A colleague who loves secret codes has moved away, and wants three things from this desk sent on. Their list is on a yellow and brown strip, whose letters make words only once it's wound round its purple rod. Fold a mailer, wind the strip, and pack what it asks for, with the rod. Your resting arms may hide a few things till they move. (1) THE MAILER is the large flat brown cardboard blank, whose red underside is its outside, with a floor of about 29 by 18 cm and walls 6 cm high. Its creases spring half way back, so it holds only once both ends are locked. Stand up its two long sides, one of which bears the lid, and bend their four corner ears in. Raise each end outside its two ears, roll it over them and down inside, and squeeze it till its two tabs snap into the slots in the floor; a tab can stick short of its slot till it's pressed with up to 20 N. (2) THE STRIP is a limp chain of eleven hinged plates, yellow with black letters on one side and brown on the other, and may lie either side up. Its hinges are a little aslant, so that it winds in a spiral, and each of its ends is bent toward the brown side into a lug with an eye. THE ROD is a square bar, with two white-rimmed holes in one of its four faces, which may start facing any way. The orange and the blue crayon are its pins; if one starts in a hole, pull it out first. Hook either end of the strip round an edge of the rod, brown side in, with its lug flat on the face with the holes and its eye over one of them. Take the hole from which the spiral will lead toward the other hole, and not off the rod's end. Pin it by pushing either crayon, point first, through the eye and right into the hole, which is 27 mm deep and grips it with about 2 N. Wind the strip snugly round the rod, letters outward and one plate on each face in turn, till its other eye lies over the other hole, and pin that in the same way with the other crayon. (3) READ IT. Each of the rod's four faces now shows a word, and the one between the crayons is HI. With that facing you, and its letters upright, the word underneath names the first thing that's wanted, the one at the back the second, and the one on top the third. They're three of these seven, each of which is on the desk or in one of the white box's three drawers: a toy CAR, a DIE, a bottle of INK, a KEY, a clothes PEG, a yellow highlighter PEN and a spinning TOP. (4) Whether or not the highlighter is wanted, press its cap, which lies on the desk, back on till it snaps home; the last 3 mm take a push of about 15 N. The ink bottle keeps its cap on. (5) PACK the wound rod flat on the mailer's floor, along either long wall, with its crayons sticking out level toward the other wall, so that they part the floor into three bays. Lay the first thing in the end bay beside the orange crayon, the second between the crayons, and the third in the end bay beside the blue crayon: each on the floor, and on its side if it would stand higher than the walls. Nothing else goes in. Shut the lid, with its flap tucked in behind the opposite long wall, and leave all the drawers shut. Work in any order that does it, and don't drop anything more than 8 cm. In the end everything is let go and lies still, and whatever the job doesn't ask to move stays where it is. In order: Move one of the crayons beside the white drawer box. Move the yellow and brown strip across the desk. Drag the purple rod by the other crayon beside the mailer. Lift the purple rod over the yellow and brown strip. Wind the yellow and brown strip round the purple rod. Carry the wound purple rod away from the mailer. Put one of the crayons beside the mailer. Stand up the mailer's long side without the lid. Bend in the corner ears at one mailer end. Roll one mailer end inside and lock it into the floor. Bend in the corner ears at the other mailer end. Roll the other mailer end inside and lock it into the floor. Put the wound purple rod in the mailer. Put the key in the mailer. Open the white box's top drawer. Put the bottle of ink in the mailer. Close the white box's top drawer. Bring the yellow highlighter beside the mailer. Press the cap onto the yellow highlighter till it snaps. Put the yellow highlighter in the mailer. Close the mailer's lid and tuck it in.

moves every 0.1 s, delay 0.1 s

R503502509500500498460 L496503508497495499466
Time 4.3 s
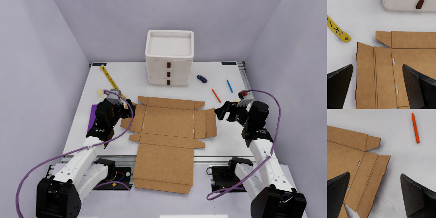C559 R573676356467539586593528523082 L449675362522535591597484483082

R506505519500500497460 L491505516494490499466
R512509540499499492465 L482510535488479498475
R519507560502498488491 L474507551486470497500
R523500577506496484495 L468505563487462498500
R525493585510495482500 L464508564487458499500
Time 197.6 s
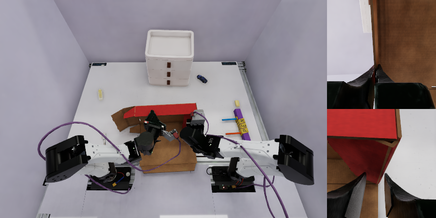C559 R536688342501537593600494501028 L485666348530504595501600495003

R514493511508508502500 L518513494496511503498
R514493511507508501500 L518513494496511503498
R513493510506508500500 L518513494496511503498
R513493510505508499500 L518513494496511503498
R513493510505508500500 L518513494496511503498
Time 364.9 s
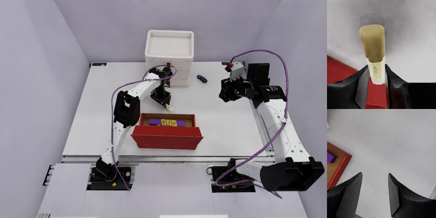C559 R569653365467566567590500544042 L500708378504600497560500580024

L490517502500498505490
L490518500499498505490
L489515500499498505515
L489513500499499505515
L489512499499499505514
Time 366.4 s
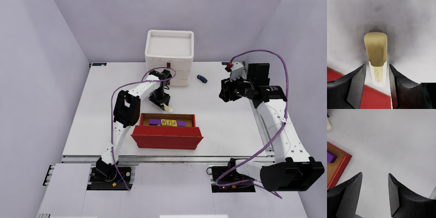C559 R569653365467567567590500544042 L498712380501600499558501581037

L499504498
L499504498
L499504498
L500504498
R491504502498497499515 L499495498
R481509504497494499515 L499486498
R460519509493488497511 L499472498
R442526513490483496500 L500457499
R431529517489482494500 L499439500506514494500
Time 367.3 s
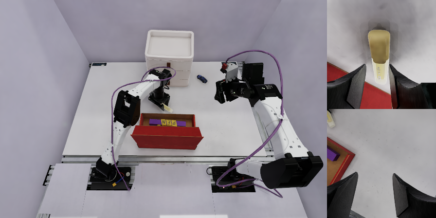C559 R563658365463571560586502550056 L498709379500600497558502581037

R429524520491483493500 L495430497510527490500
R430520521493485492500 L479430489515538488500
R431519521494486491500 L468421486522543485500
R431522520494488490500 L457421484528545485500
R432524518493489489500 L457424492535546484500
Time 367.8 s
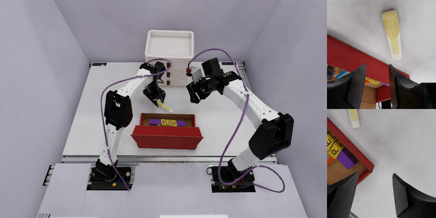C559 R534672371458582538571505570056 L488692374506600502577494563037

R432526517493490488500 L458434496539547488500
R433527515493491488500 L458444496541547492500
R437533513493492487500 L458448497543546497500
R441539509493493486500 L457446497545545500500
R460544503493496486500 L456443498548543506500
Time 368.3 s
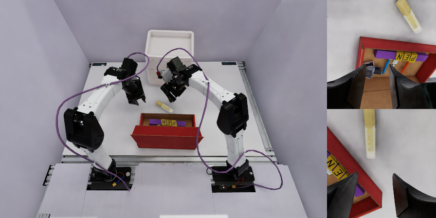C559 R504686380464591522559503581056 L463673365523592531595472513037

R478548498494498486500 L455442498549541510500
R496538492495500488500 L461447499546536513500
R501523496498501492500 L466451501543532515500
R498507500501501496500 L479460505535526513500
R496499500 L488467507528521511500
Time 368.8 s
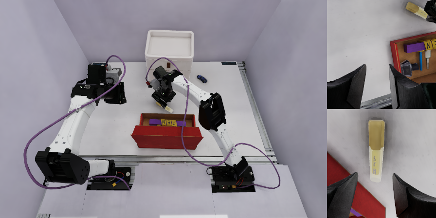C559 R499701379475596514558503582056 L445661360526578557596486476037

R495499500 L499474510520516507500
R495499499 L505479511516513504500
R495498499 L507481510513510501500
R495499499 L508481510512508499500
R495499499 L508480509511507499500
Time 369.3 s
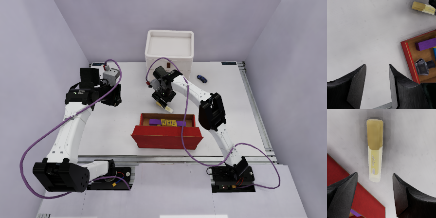C559 R500701380476596515558501581056 L441659360526574562593497464037

R495499499 L508480509511507499500
R498500499 L507481508510506499500
L506484507509504499500
L504489505506502499500
L502494504503501499500
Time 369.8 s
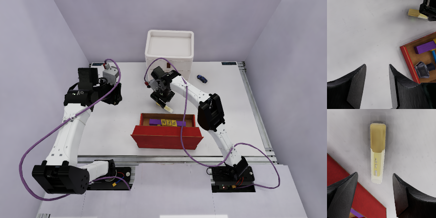C559 R498701379477596516558500582056 L442655362530568566591500459037

L501499501
hold
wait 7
R500505500
R500511501
R500517501
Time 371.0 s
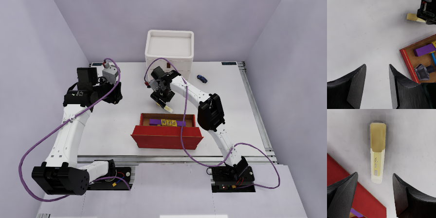C559 R498701379477596516558500582056 L443654363531566568591500458037

R498519503
R496517504
R495513506
R495513505
R496514505
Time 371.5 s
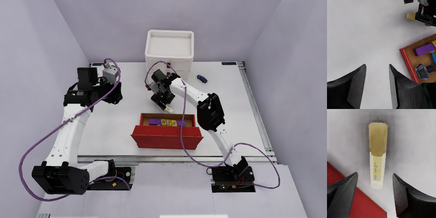C559 R499707379478596515558501582056 L443654362531567567591500458037

R496512504
R497510504
R497510503
R498510502
R498511502
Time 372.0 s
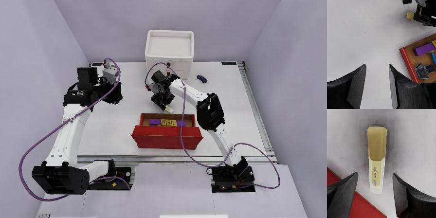C559 R498708379477596515558500582056 L443654362531567567591500458037

R498510502
R497508503
R498507502
R498507502
R498507502500500500460
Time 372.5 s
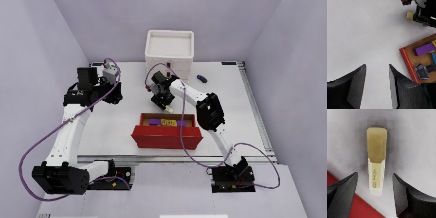C559 R498709379477596516558500582056 L443654362531567567591500458037

R498506502500500500460
R498505502500500500460
R498504502501500501477
R498504502501500501477
R499504502500500500477
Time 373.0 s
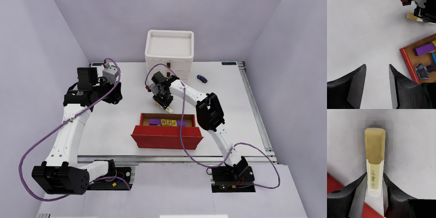C559 R498710379477596516558500582024 L443654362531567567591500458037

R499504502
R499504501
R499503501
R499503501
R500503501
R499503501
R499503501
R499503501
R499489501
R499475501
R500464500497508499490
R503453498493517499490
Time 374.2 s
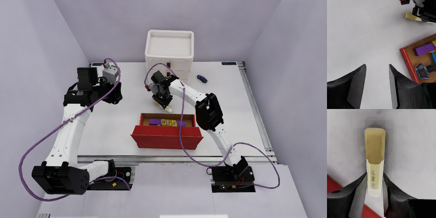C559 R497709381477596516558500581024 L443654362531567567591500458037

R510450488491524498490
R520456475488528496490
R528463466486529495490
R524458470489530497490
R524455468490532496490
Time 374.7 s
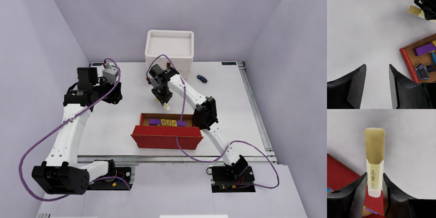C559 R497700378482598512576506564024 L443654362531567567591500458037

R527452463489534494490
R534455450489539493490
R540457440489544492490
R546461429490549490490
R540463434496552491490
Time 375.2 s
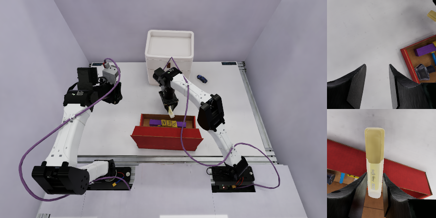C559 R508695362498600500596503526024 L443654362531567567591500458037

R536472439499553490490
R534478437500552488490
R530480442502546488490
R531482443500542487490
R525485456500532489490
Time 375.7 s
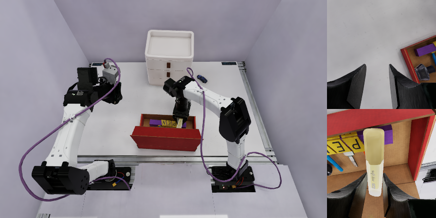C559 R521690337511599493593488465024 L443654362531567567591500458037

R521484469501524491490
R516483481502515494490
R514483486502508495490
R513483488501504496490
R513483488501502496490
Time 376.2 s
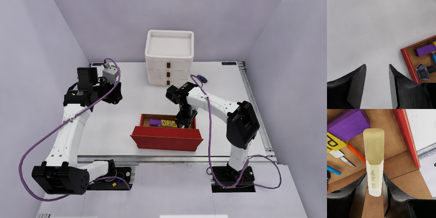C559 R524690332514599491583483447024 L443654362531567567591500458037

R513483488500500497490
R513483488500500497490
R513484489
R511489491499500497490
R508496493498500497490
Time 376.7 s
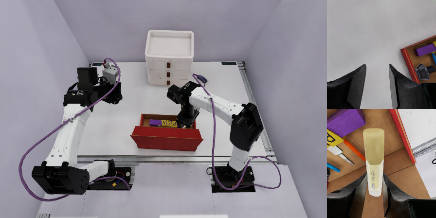C559 R525686331514599493583484446024 L443654362531567567591500458037

R504502496498500497490
R501503498
R499503500
R499503501
R498503502
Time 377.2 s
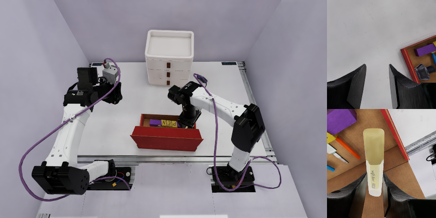C559 R527685329517598492582481446024 L443654362531567567591500458037

R499503502
R499503502
R499503502
R499503502
R499503502
R499501502
R499500502
R498500502
R499500501
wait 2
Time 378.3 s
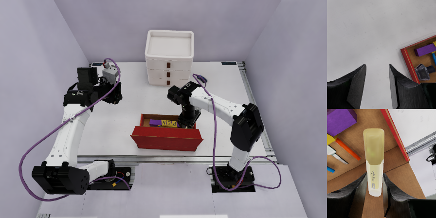C559 R527686329517598491582481446024 L443654362531567567591500458037

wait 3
R499506499
R499512499
R498526498499501499490
R496537497
R494542498499502499490
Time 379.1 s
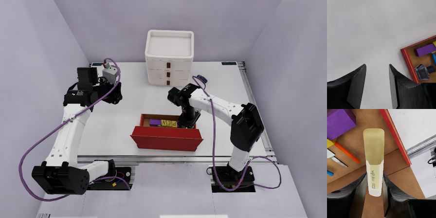C559 R527690328518598491582480446024 L443654362531567567591500458037

R492541499
R491530501
R491520501502501501490
R492513501
R494511500
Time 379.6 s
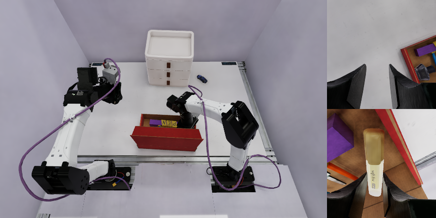C559 R527702328520597489581478445024 L443654362531567567591500458037

R497514498
R498518497
R498519497
R497518497
R497515499
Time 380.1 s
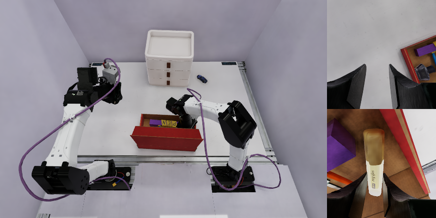C559 R526707327520598490580478445024 L443654362531567567591500458037

R497514500
R497512500500500501514
R497510500500500500511
R497508500500500500511
R498505499
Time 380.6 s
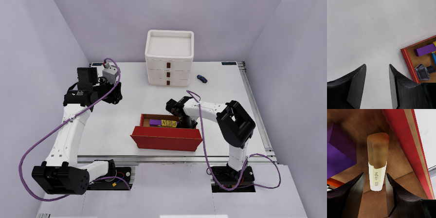C559 R526710328519598490580479445034 L443654362531567567591500458037

R499503499
R499502498
R499502498
R500501498
R500501498
R500501498
R500501498
R500501498
R500501498
R500501498
R500501498
R500501498
R500501498
R500501498
R500494498 L508493501502502500517
R500486498 L515487502505503499517
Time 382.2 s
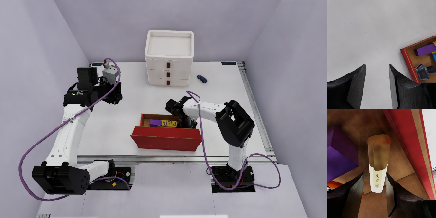C559 R526710328519598490580479444034 L443654362531567567591500458040

R499469498 L533472501510507497534
R499452499 L548459501515511496523
R498436502 L557448496518512494516
R500427501 L558441492520512493500
R498434509497487511500 L556443484519511491500
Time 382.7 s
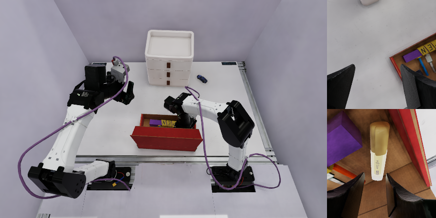C559 R523700329520598490580478445034 L460644361544557569584501446075

R494443518494473520500 L554446478517511490500
R487459530494460528500 L551450470515512489500
R483470539496453532500 L549451465513512488500
R479482541500447533500 L545454458511513487500
R475487541504444534500 L542457452509513487500
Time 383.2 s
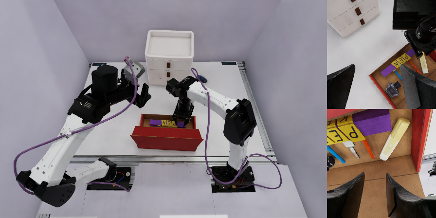C559 R519687340498599489597500477034 L482628349564541566571502430075

R472486543510443535466 L536463445507513488500
R471483546515443536466 L532467441505513488500
R471482548520444536477 L524475436502514489500
R471482548523445536500 L517482435500514491500
R472482549527446535500 L508496434497514495500
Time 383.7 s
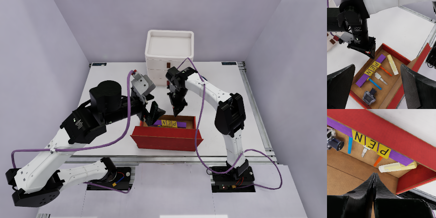C559 R510687355471595488587532538000 L496618323583528548551497414075

R472481550530447535500 L503510433495514499500
R472481550533448535500 L494531437493513506500
R471479550536449535500 L488547441492513512500
R473479547535454532500 L480560451494510518500
R474478544535459530500 L475567458496509522500
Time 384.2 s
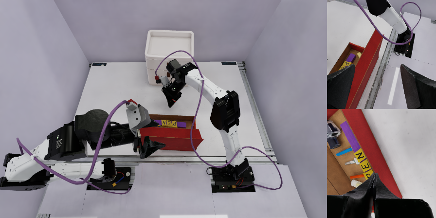C559 R503687368449585490545537582000 L496620297593528526529492405075

R478478536529468525500 L470574468500506526500
R482478529524475521500 L466578476503505528500
R487477522517483517500 L462581487508503531500
R490478517513489514500 L458582495512502533500
R493479514509493512500 L454580506518500535500
